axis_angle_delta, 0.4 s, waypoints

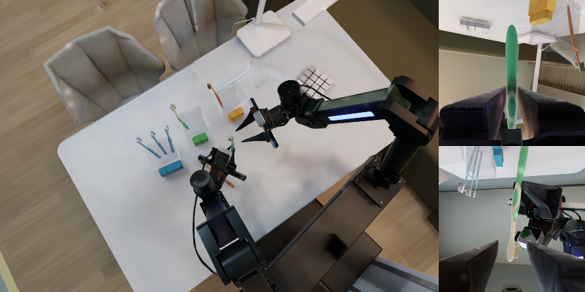R 385 -12 283, 27 93 -24, -96 29 1, 36. L 380 31 203, 33 -89 -31, 92 38 -10, 12. Camera 285 172 1032, 16 -14 -98, -67 -74 0

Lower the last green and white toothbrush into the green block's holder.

right position: -0.8 0.3 0.5; rotation: 0.20 0.05 0.98 3.4; gripper: 3.6
left position: 0.2 -0.4 1.4; rotation: -0.44 -0.72 -0.54 8.7; gripper: 0.0
